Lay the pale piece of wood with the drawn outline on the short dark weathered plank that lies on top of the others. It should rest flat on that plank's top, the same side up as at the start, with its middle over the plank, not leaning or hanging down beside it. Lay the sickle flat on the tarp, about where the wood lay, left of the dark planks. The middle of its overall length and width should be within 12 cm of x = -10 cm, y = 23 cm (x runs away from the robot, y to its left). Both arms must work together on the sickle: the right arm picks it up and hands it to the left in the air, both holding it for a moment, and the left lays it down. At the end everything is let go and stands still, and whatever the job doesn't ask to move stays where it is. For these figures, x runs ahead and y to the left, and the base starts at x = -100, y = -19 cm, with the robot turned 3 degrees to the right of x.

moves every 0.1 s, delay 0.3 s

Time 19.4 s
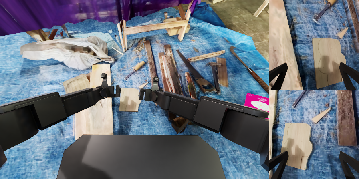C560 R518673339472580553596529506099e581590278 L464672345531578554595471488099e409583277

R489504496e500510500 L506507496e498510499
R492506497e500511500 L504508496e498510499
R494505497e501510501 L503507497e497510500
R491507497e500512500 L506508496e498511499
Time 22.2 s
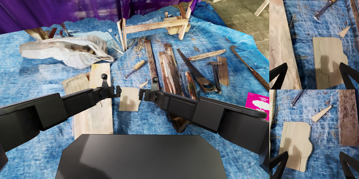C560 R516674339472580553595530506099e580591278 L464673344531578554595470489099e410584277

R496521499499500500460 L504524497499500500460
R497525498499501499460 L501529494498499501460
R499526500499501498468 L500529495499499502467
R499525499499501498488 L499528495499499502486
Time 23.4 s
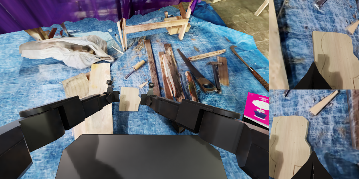C560 R512689340471580553595531505000e564595278 L469690345531578554594469490000e426591279

R500509499 L498511497
R500509500 L498511496
R501506500 L498508497
R502503500 L497505497
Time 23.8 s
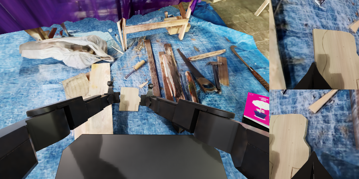C560 R511692340472580553595530505000e561595278 L469692344531578554595469490000e430592279

R503501501 L497504498
R502501501 L499503498
R502501501 L498503498
R502501501 L498503498
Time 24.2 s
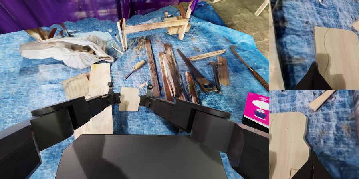C560 R511693339472580553595531505000e559595278 L469694344531578554595469490000e432592280

R502501501 L499503499
R502501501 L498502499
R502501501 L499502499
R502501501
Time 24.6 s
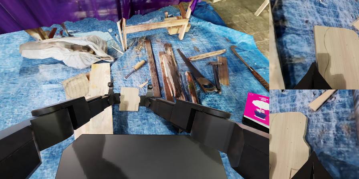C560 R511693339472580553595531505000e559595278 L469694344531579554595470490000e432592280

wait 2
R500502500 L501501500
R499503499 L502502500
R500505498 L504503500
R498506497 L507503499
R491505496 L512503499
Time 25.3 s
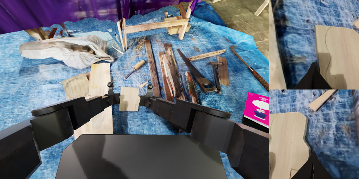C560 R511693340472580554595530505000e559595279 L469694344531579554595470490000e432592280

R483503496 L515502499
R478502495 L516502499
R480501496 L517502498
R486501497 L514501498
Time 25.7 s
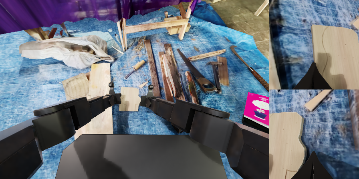C560 R511694339473580554595529504000e558595279 L472694344531579554595470490000e433593280

R486500497 L513501498
R486499497 L511501498
R486499497 L511501498
R487499497 L511500498
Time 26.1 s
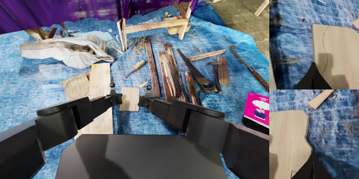C560 R510695339474580554596528504000e555595279 L472695344529579554595472491000e435593280

R487499497 L511500498
R489499498 L510500498
R490499498 L510500499
R490497498 L510498498
R490495498 L509496499
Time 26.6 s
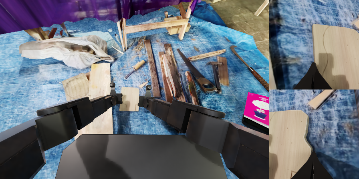C560 R510695339475580554596528504000e555595279 L472695344528579554596472491000e435593280

R490492498 L509492499
R489488499500498503500 L508489500500502498500
R491483500500497503500 L510483501500502497500
R492478502501497504500 L510478502501501497500
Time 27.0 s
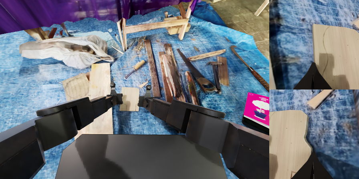C560 R510694339476581554596526502000e556595279 L472695343527580554596473492000e433593280

R492473504501496504500 L510473503501500497500
R492470505501496503500 L510471502501500496500
R493468506502496503500 L510469504502500496500
R492466508502496504500 L509468504501499496500
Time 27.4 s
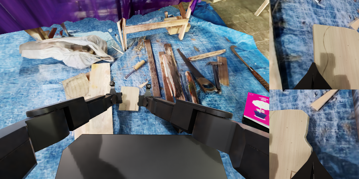C560 R509689338475582551596527504000e562595278 L472689343525581553596475492000e427591279

R493464511503496503500 L509467505501498495500
R493463513503497503500 L509466506502498495500
R493467511503497503500 L508470506502499496500
R493471509503497503500 L509473506501500496500
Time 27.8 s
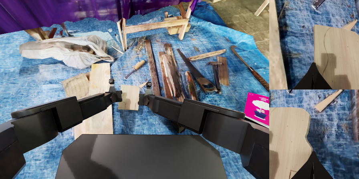C560 R510682337474583549596527506000e569594278 L472681342525581554596474494000e419589277

R493479508503497503500 L509481507501500496500
R492484507503498503500 L508485509502500496500
R492488506502498503500 L508489508501500497500
R492489505502498503500 L508489508501500497500
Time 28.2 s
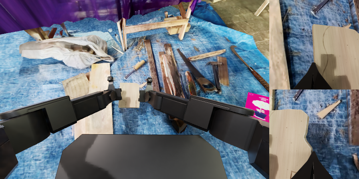C560 R510675338473582550596527507000e573592280 L472675341524581554596474496000e415588277

R492489506502498503500 L508489508502500497500
R493489505502498503500 L508489508502501497500
R493489506502498503500 L508489508501501496500
R493489506502498503500 L508489508502501497500
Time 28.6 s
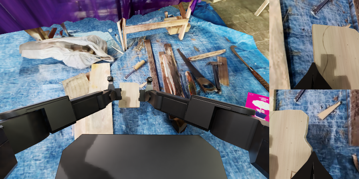C560 R510675338473582550596527508000e574591280 L472675341524581554597474496000e415588276

R492489506502498503500 L508490508502500497500
R492489505502498503500 L508490508502500497500
R493489506502498503500 L508490508501500497500
R493489505502498503500 L508489508501500497500
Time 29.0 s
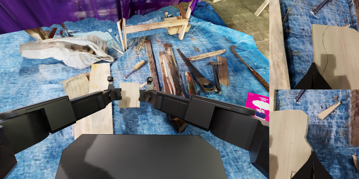C560 R510675338472582550596527508000e574591280 L472675341524581554596474496000e415588276

R493489506502499503500 L509489508502501497500
R493489506502499502500 L509490508502501496500
R493490505501499502500 L509490508502501496500
R491489505502498503500 L507490508501500497500
R491489506502498503500 L506490508
R491489505502498503500 L506490508502500497500
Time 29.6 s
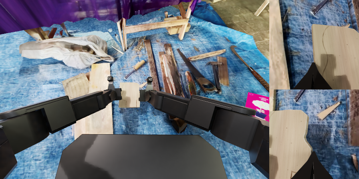C560 R510675338473582550596527507000e574591280 L472675341525581554596473495000e415588276

R491489506502498503500 L507490508502500497500 B501497500
R491489505502498503500 L507490508501500497500 B501492500
R492490505502498503500 L507491507 B501487500
R493492503501498503500 L508491507 B501483500
R494492504 L509491507502501498500 B501480500
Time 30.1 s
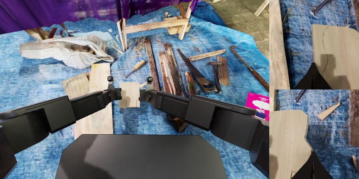C560 R510674339473582550596527508000e575591280 L472674341525580554596473496000e415587276

R494492504 L509491507502501497500 B501479500
R494493504 L509491507502501497500 B501479500
R494493503 L509491507 B501479500
R494493503 L509491507 B501480500
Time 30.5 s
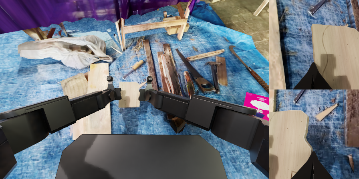C560 R509674339472582550596528509000e574591280 L471674341524581554596473496000e414587276

R494493503 L509491507 B501480500
R494493503 L509491507 B501480500
R494493503 L509491507 B501480500
R494493503 L509491507 B501479500
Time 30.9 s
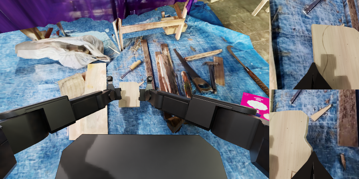C560 R510674339472582550596528509000e574591280 L471674341525580554596473496000e414587276

R494493503 L509491507 B501479500
R493493503 L509491507 B501479500
R494493503 L509491507 B501479500
R493493503 L509491507 B501480500
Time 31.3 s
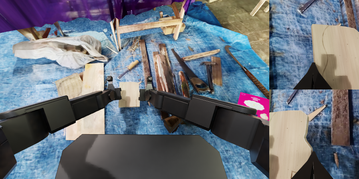C560 R510674339472582550596528509000e574591280 L471674341525580554596473496000e414587276

R494493503 L509491507 B501480500
R494493503 L509491507 B501480500
R494493503 L509491507 B501480500
R493493503 L509491507 B501479500
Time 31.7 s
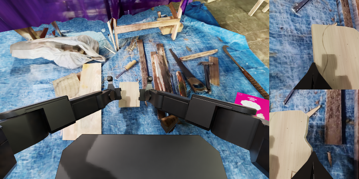C560 R510674339472582550596528509000e574591280 L471674341525580554596473496000e414587276

R494493503 L509491507 B501479500
R494493503 L509491507 B501479500
R494493503 L509491507 B503479500
R493493503 L509491507 B504480500
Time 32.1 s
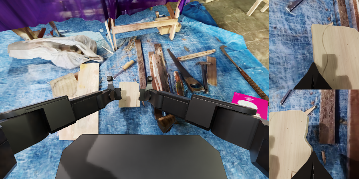C560 R510674339472582550596528509000e574591280 L471674341525580554596473496000e414587276

R493493503 L509491507 B506480500
R494493503 L509491507 B507480500
R493493503 L509491507 B508480500
R494493503 L509491507 B508480500
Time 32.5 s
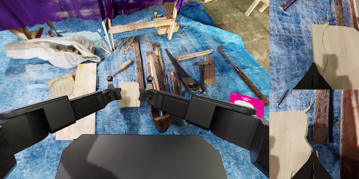C560 R510674339472582550596528509000e574591280 L471674341525580554596473496000e414587276

R494493503 L509491507 B508480500
R494493503 L509491507 B507480500
R494493503 L509491507 B507480500
R494493503 L509491507 B507480500
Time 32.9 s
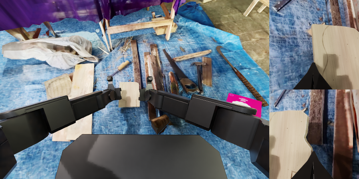C560 R510674339472582550596528509000e574591280 L471674341525580554596473496000e414587276

R493493503 L509491507 B508480500
R494493503 L509491507 B508480500
R494493503 L509491507 B508480500
R494493503 L509491507 B508480500
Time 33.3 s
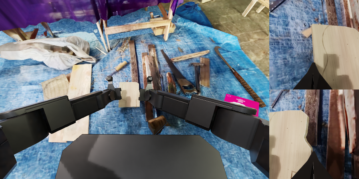C560 R510674339472582550596528509000e574591280 L471674341525580554596473496000e414587276

R494493503 L509491507 B508480500
R494493503 L509491507 B507480500
R494493503 L509491507 B507480500
R494493503 L509491507 B507480500
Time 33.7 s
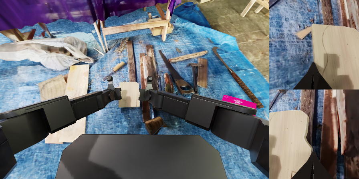C560 R510674339472582550596528509000e574591280 L471674341525580554596473496000e414587276

R494493503 L509491507 B508480500
R493493503 L509491507 B508480500
R494493503 L509491507 B508480500
R494493503 L509491507 B508480500
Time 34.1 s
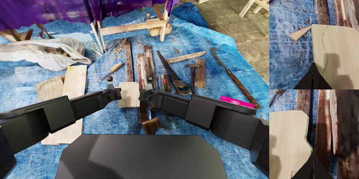C560 R510674339472582550596528509000e574591280 L471674341525580554596473496000e414587276

R494493503 L509491507 B507480500
R494493503 L509491507 B507480500
R494493503 L509491507 B507480500
R494493503 L509491507 B508480500
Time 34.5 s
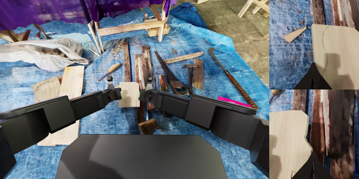C560 R510674339472582550596528509000e574591280 L471674341525580554596473496000e414587276

R494493503 L509491507 B508480500
R493493503 L509491507 B508480500
R494493503 L509491507 B508480500
R494493503 L509491507 B506485500
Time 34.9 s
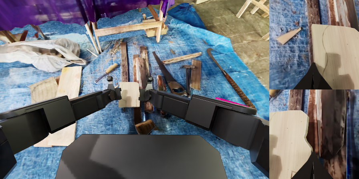C560 R510674339472582550596528509000e574591280 L471674341525580554596473496000e414587276

R494493503 L509491507 B504490500
R494493503 L509491507 B503494500
R493493503 L509491507
R494493503 L509491507
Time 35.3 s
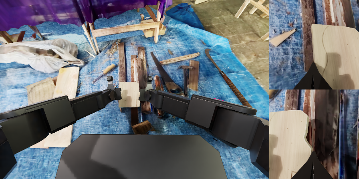C560 R510674339472582550596528509000e574591280 L471674341525580554596473496000e414587276

R493493503 L508491507
R493493503 L509491507
R498494508 L514492512
R503494513 L519492517
R512496522 L528493525
R521498527 L537491531502501497500
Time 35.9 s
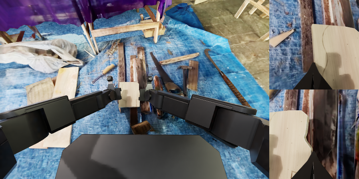C560 R509674339471582550595528509000e575590281 L471675341525580554596473496000e416587277

R526500528 L541490532502501497500
R525501526 L541491532502501497500
R523501525 L539491532502501497500
R522501525 L538491532502501497500
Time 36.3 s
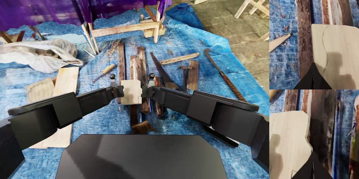C560 R515674346470581550595528512000e576588283 L477675348524581554596474497000e423588281

R518501523 L535491530502501497500
R515502521 L532493527502501498500
R504505513 L521498519
R494506508 L511503513
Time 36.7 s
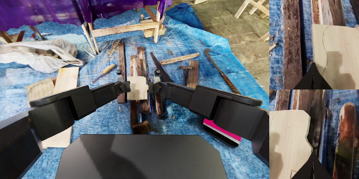C560 R525675354470581550595527512000e576585285 L487676356525580554596472496000e434587286

R486507503 L504506508
R486508503 L504507507
R490509502 L507506507
R491510501 L509506506
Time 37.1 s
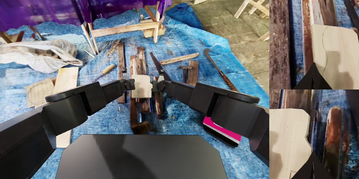C560 R528679357471582550596527511000e573585287 L490679359526580554596472495000e444587289

R491507501 L509502506
R491504500 L507499507
R496501500 L504495507
R501500501 L499494506
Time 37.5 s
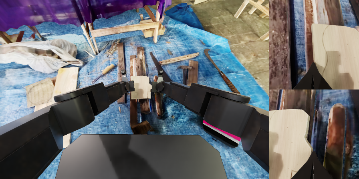C560 R528682357471581550596527511000e569586288 L490683359526580554596472496000e448587289

R505500501 L496493506
R508499501 L493493506
R512499502 L491495505
R515499502 L490497505
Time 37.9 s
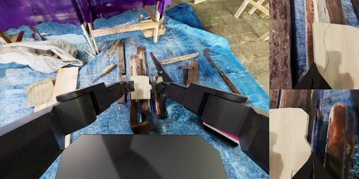C560 R528682357469581550595528512000e568586288 L489683359526580554596471495000e449587289

R517500502 L486498505
R518500502 L482498505
R519501502 L479499505
R518501503500503499500 L481499506
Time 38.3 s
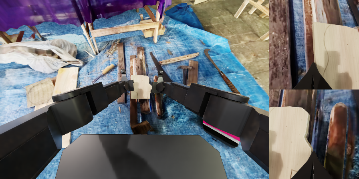C560 R528682357468581550595529513000e568586288 L490681359528579554595470494000e446587289

R518502502500503499500 L481501506500497502500
R518502503500504499500 L482501506500497502500
R518502502500503499500 L482501506500497502500
R518502502499503499500 L482501506
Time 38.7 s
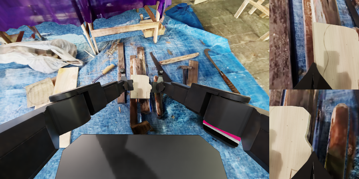C560 R527681357467580550594530514000e569586287 L490680360529578555595469493000e445587289

R518502502499503499500 L483501506
R518503503500503499500 L485502504
R517503502500503498500 L489502503
R513503501 L491502503
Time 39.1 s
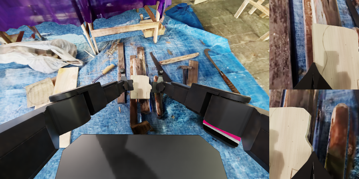C560 R528681357467580550594531514000e570585287 L489680360529579554595469494000e445587289

R507502501 L492502502
R501502500 L493501502
L494501502
L495501502
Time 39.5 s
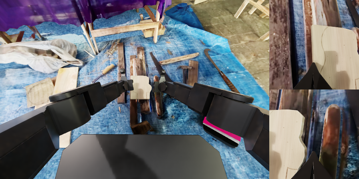C560 R532681357469581550595529512000e571585287 L489680360529579554595469494000e444587289

R498501500 L498500502
R498501500 L499500501
R498501500
R499502500
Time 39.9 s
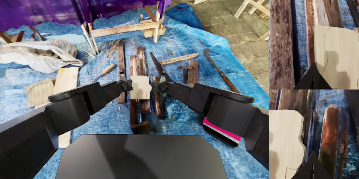C560 R532681357469581550595529512000e571585287 L488681360529579555595469494000e444587289

hold
hold
R501495500 L498495501
R503490500 L497489501
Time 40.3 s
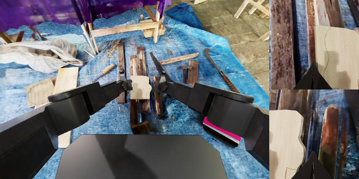C560 R532681357469581550595529512000e572585287 L488681360528579555595470494000e442586289

R505478499501498501514 L493477500501502499514
R513470498502499500506 L494469498501503499506
R520468491505498497519 L492465489503507500510
R519469484507496495513 L492466482504511502500
R514476475508493493536 L491473473504515504518
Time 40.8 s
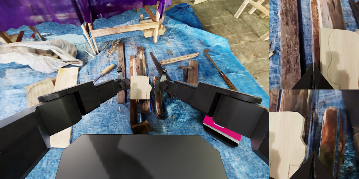C560 R535676357471581550596527510008e580583285 L481675359526580554596472495007e433585288

R514483470509492493528 L490480469504515504515
R511495466505493493516 L494485473503512503509
R514497466504494493526 L493487472502512504515
R515491471507494492525 L491486470503514505514
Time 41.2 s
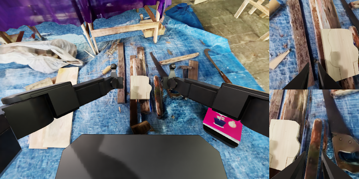C560 R544663354477576560597517516044e596579280 L474663353529579555596478481023e415580284

R515492473505495493515 L490487473502512504509
R511498476502496495512 L485486475502511505516
R506500482503496496510 L488483475504512505514
R504500485502497497506 L491485475503511504508
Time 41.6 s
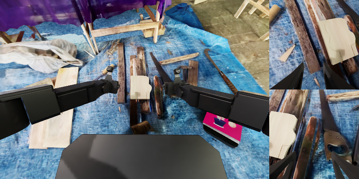C560 R551659344482574565598505521069e604577275 L467658343531579552593485467037e403575281

R505504487 L491489477502510503514
R504505491 L494490481502509503514
R502505493 L495490484502508503508
R502505494 L496493487501506502500
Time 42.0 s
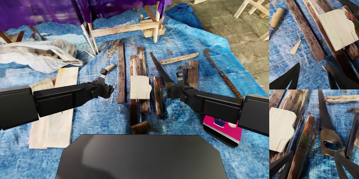C560 R553657341483572567597501523079e608576273 L460653336533579552589493455056e394568277

R502505494 L498495488501505501500
R503505495 L499497491501505501500
R502503497 L500498491500504501506
R501502499 L499497494501504502506
